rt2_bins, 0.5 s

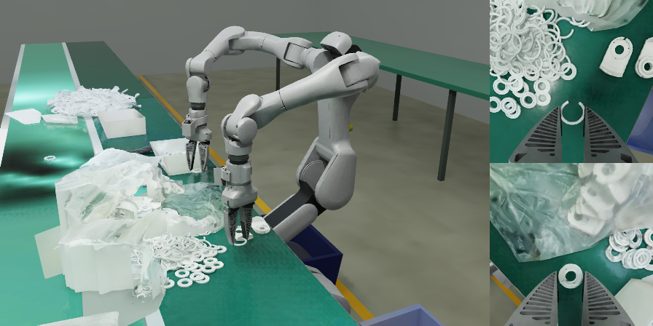R 460 -243 65, 6 6 -100, 73 -69 0, 46. L 506 379 72, 0 0 -100, -94 -34 0, 42. Camera 968 1682 810, -33 -88 -34, -94 35 0

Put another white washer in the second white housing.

0 125 131 130 129 128 141 184 127 129 127 128 129 129 188
